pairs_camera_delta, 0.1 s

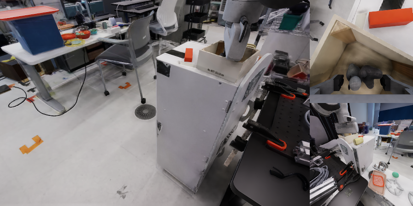R 228 -140 478, 1 76 65, 29 -63 72, 69. Camera 239, -1 -76 -65

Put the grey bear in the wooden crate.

position x=+0 y=-37 z=-34 rotation rx=-0.3 ry=+0.1 rz=+0.0 grip=-1
